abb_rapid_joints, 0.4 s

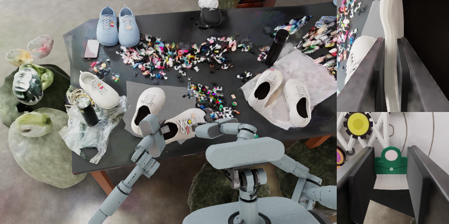R joints -25 92 -146 109 3 -83 -133, 537 -23 146, 49 42 -76, 32 -90 -29, 26. L joints -146 -83 138 -115 7 68 36, 582 124 143, 69 -38 -62, -71 -19 -67, 8. Camera 4 190 1244, 50 -8 -86, -16 -99 0
T_ROB_R: MoveAbsJ [-24.7,92.0,-145.8,109.1,3.0,-82.8,-133.5], vmax, fine, tool0;
T_ROB_R: g_MoveTo 26.3;
T_ROB_L: MoveAbsJ [-145.6,-83.3,138.0,-115.2,6.8,68.3,35.9], vmax, fine, tool0;
T_ROB_L: g_MoveTo 8.3;

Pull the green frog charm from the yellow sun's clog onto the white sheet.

T_ROB_R: MoveAbsJ [-24.7,91.4,-145.7,112.8,3.4,-85.7,-133.1], vmax, fine, tool0;
T_ROB_R: g_MoveTo 0.0;
T_ROB_L: MoveAbsJ [-145.7,-83.6,138.0,-115.1,7.1,68.5,35.7], vmax, fine, tool0;
T_ROB_L: g_MoveTo 0.0;
